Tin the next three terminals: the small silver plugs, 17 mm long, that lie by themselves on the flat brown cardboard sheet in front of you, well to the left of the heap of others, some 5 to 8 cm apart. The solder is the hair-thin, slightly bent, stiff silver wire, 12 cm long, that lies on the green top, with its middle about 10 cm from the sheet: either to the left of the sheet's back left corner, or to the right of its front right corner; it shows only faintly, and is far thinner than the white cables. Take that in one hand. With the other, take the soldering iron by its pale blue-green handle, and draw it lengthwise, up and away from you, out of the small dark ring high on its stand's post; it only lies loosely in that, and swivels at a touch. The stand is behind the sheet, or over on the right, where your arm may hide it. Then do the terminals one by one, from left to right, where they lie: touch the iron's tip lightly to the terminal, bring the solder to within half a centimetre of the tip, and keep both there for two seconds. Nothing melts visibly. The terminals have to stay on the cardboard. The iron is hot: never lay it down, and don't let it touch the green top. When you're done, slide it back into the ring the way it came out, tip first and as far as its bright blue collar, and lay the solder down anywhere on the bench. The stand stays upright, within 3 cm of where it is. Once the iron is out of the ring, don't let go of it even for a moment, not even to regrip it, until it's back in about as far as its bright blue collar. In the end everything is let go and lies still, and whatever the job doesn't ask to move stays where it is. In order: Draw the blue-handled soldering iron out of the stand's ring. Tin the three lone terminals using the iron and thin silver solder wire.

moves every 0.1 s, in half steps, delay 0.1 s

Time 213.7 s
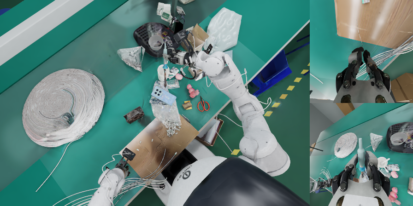C577 R505676353418539542557545569020e612693286 L454755212506599510586500449000e431645144

R462514433497490513490 L522510502501494498500
R476512454498492509490 L517506501
R477514455496492507490 L517506501500496500500
R471516447497492510490 L517508504500494500500
R464520431497490510490 L522510502498494499500
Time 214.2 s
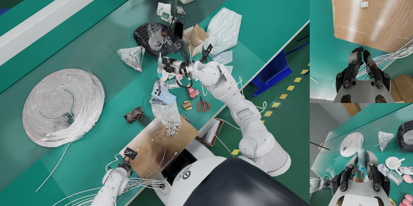C577 R499678341413532536548551571020e611698281 L457757212505599511588500453000e431647145

R476516454498494506490 L514508501
R480514455499494507490e493522468 L514508501500496500500
R475518446498494509490 L516510503500494500500
R468524432497492510490 L522512502501494498500
R480516455498494506490 L514506501
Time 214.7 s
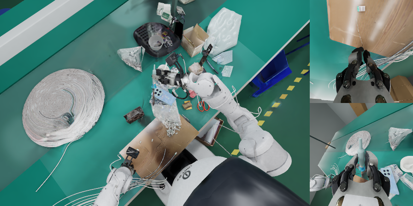C577 R490682326408524530539555574020e609704272 L461760213505599511591500459000e431650148

R483520455496496505490 L514506501500496500500
R478522445499496507490 L516510503500494500500
R472532430496492507490 L522512502498496499500
R483522455496494505490 L514508501
R484522456497496503490 L506502502
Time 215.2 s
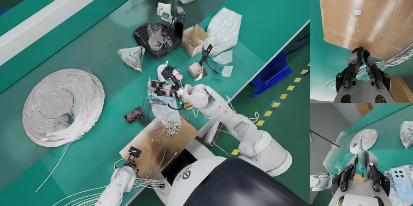C577 R486687315406520526533558574020e609707265 L465762213505599510592500462000e431652149

R482524446501496506490
R476534428498492506490
R486524454497496503490
R487524456497496503490
R485528446499496504490
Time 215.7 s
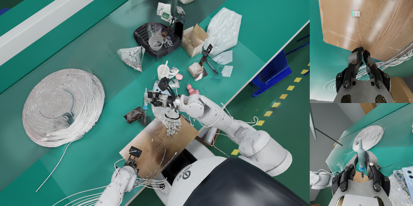C577 R481692302404516523528560575020e610710257 L465762213505599510592500462000e431652150

R479538431496496505490
R487524453
R487526453497496503490
R484528448499496504490
R481540432497494503490
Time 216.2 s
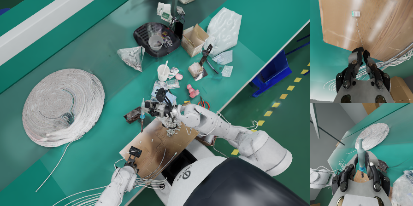C577 R477699289403512520523561576020e611711250 L465762213505599510592500462000e431652150

R487526456
R487528456496498502490e498504467
R484530448499498504490e496504461
R482540431496494505490
R489526457
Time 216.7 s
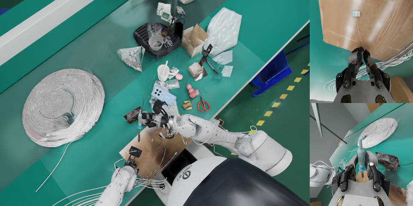C577 R472706276402508517518562576020e611712243 L465762213505599510592500462000e431652150

R491532470
R489536475
R489544470499498502490
R492532478
R496530486
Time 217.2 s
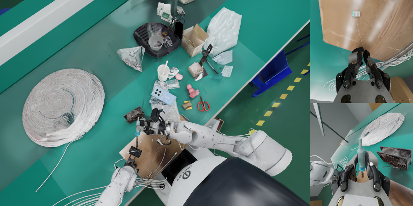C577 R470714270402507516517563576020e610712239 L465762213505599510592500462000e431652150

R498524493
R498522496
R498518496
R498514496
R500512497
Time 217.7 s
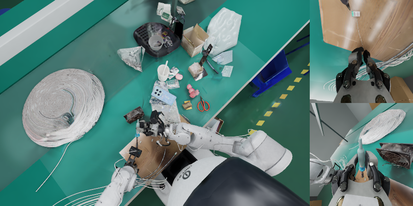C577 R469719268402507516517563576020e610712238 L465762213505599510592500462000e431652150

R498512499
R497512497
R497510497
R498504499
hold
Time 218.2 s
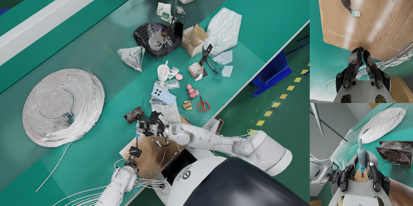C577 R469721268402508516517563576020e609712238 L465762213505599510592500462000e431652151

hold
hold
R506506499 L498494499492498504500
R510514500 L497488497484498507500
R510520500 L496484505481502510500
R506520502 L495486506480502509500
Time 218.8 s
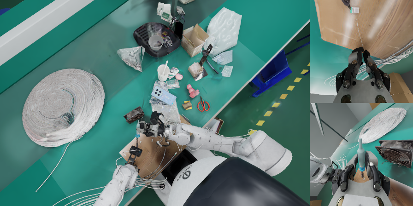C577 R470723268401507516516563576020e610712238 L465760212501600500593499462000e431652154

R502514501 L497496510488500505500
R502510501 L497504513
R502506501 L499506507
R502506501 L502508504
R502508501 L501510506
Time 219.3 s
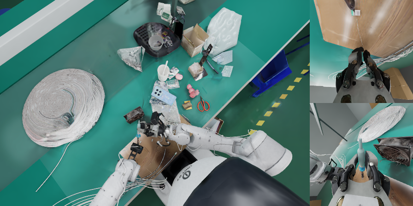C577 R470725268401507516516563576020e610712238 L465761214498600494593500462000e431653161

R502506501 L501510506
R500506500 L501508506
R500506500 L501506506
R502504501 L500502503
R502504501
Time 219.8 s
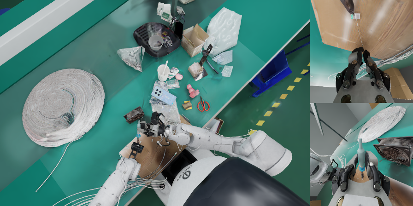C577 R470725268401507516516563576020e610712238 L465762215498600494593499462000e431654162

R502504501
R500504500
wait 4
L497498503
L498496506
L498500506
L498504506
L498504506
L498502506
L498500506
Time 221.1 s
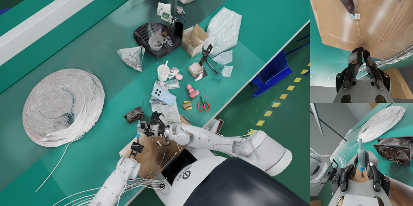C577 R470725268402507516517563576020e610712238 L465763215498600494593499462000e432654163

L498500506
L498500506
L499500504
L499500504
L499500504
L499500504
L499500504
L499498504
L499498504
L499500504
L497494503
L497488503
L498488506
L499494504
L500504497
L501510496
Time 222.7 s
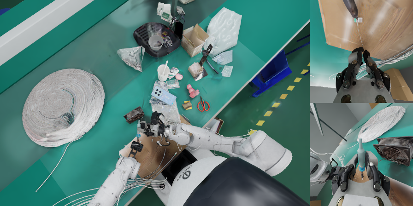C577 R470725268402507516517563576020e610712238 L465761217498600495593500462000e431654163

L499508494
L499504494
L498502496
L498502496
L499502494
L499502494
L500502497
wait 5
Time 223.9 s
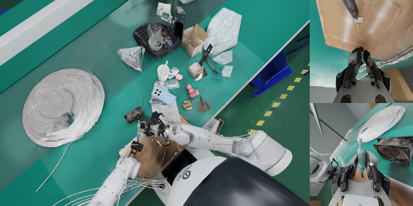C577 R470725268402507516517563576020e610712238 L465762216498600495593500462000e432654163

hold
hold
hold
hold
hold
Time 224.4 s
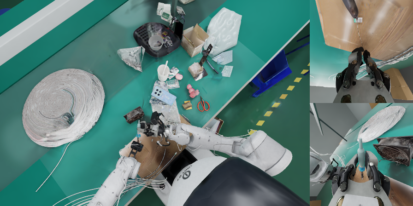C577 R470725268402507516517563576020e610712238 L465762216498600495593500462000e432654163

hold
hold
hold
hold
hold
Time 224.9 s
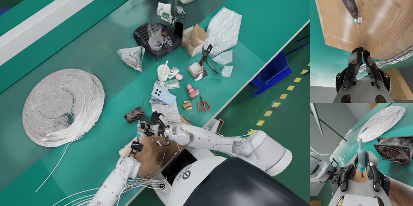C577 R470725268402507516517563576020e610712238 L465762216498600494593500462000e432654163

hold
hold
hold
hold
hold
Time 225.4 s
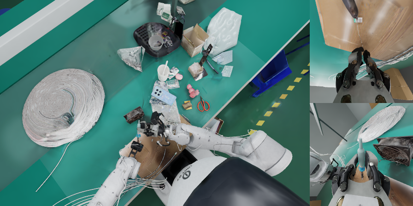C577 R470725268402507516517563576020e610712238 L465762216498600494593500462000e432654163

hold
hold
hold
hold
hold
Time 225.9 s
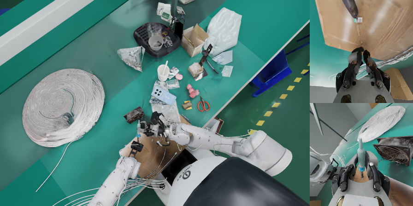C577 R470725268402507516517563576020e610712238 L465762216498600494593500462000e432654163

R500498500 L496496492
R500496500 L493492484
R502480510 L496480492
R506466521 L503470505
R511468546 L512476533
R512480557 L513488547
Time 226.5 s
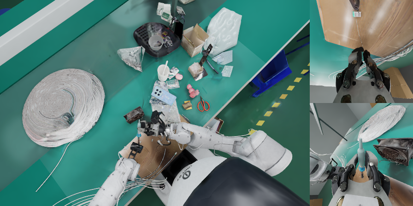C577 R471722271401508515517564575020e611712239 L466758216498600494593499463000e431653163

R510488550 L511496543
R507496539 L507502532
R506502534 L508506525
R506504534 L508508522
R502496523 L504504514e505514504
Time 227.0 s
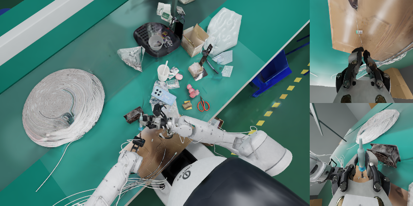C577 R474724279401508515517564575020e612711243 L468759224498600494593500462000e433655169

R500496513 L504506511e504514501
R499500507 L504510511
R499500507 L502510510
R499496507 L501506508
R498496506 L501504508
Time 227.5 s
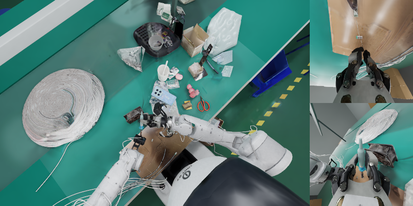C577 R474726280402509515517564575020e612711244 L469761226498600494593499462000e434657171

R498498506 L501506508
R498498506 L502508510
R498500506 L504508508
R499500504 L502504507
R499498504
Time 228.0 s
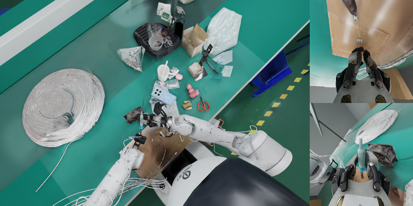C577 R474726281401508515517564575020e611711244 L469763227498600494593499462000e434658173

R499498504
R500498503
R500498503
hold
hold
hold
hold
hold
R499500502
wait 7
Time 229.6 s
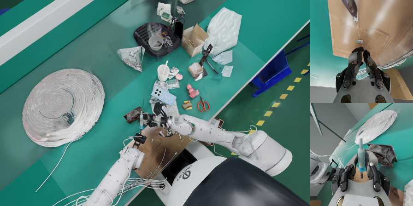C577 R474726281402507516517563576020e611712244 L469763227498600494593500462000e434658173

hold
hold
hold
hold
hold
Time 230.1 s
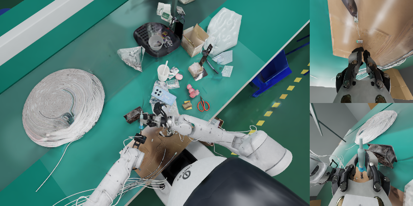C577 R474726281402507516517563576020e611712244 L469763227498600494593500462000e434658173

hold
hold
hold
hold
hold
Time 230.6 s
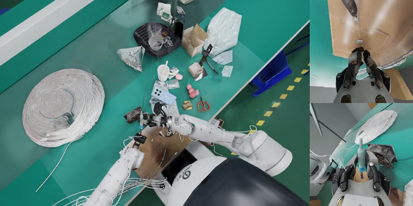C577 R474726281402507516517563576020e611712244 L469763227498600494593500462000e434658173

hold
hold
hold
hold
hold
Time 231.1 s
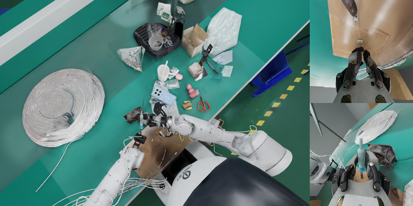C577 R474726281402507516517563576020e612711244 L469763227498600494593500462000e434658173

R500498500 L496496492
R500496500 L493492484
R517482504 L511480486
R533466507 L533470491
R555476512 L558478502
R564492511 L566490511
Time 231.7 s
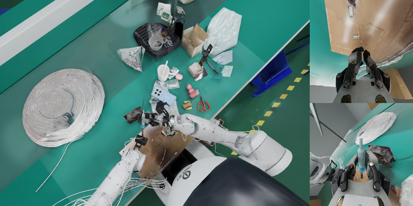C577 R479721282401507516516563576020e616710244 L474759226497600495593500463000e434658173

R556502510 L559498507
R545506509 L549502504
R536508507 L541506503
R532512506 L537508502
R526508503 L527506502
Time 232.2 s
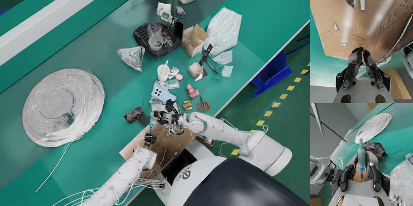C577 R489723284401507516517563576020e625706243 L485759227498600495593500462000e437661179

R514508501 L515508504
R506508499 L505512507
R502510501 L502512507
R500508500 L502508504
R501506498 L503506503
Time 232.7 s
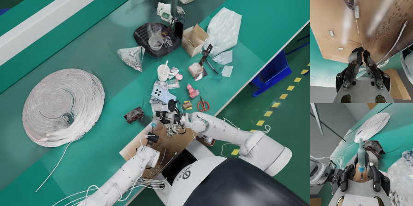C577 R492725285402508516517563576020e627705243 L488761229498600495593500462000e439663182

R500504497 L503508503
R501506498 L503510505
R500506497 L503510505
R498504499 L502506501
hold
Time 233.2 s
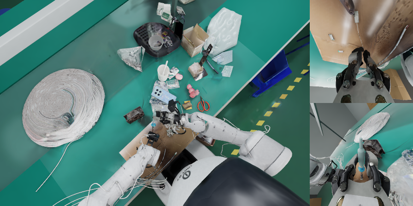C577 R492726285402507516517563576020e627705243 L488763230498600495593500462000e440664183

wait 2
R501496498
R501492498
R501492498
R503496500
R504500501
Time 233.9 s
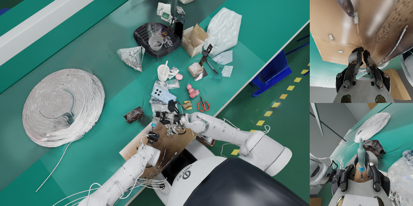C577 R492725284401507516517563576020e627705243 L488763230498600495593500462000e440664183

R503502503 L500502500
R502504501
R502504501 L500502500
R502504501 L502502501
hold
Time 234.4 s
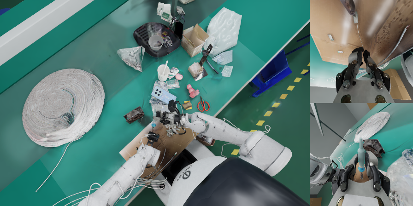C577 R492726284401507516517563576020e627705243 L488764230498600494593500462000e440664183

hold
hold
hold
hold
R500504500
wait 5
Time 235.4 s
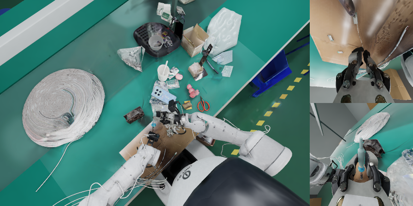C577 R492726285402507516517563576020e627705243 L489764230498600494593500462000e440664183

hold
hold
hold
hold
hold
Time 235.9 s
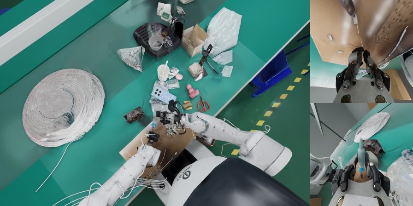C577 R492726284402507516517563576020e627705243 L489764230498600494593500462000e440664183

hold
hold
hold
hold
hold
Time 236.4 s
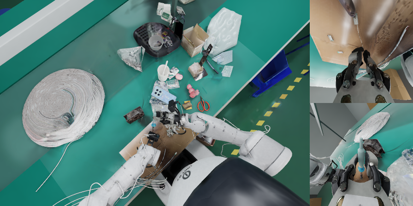C577 R492726284402507516517563576020e627705243 L489764230498600494593500462000e440664183

hold
hold
hold
hold
hold
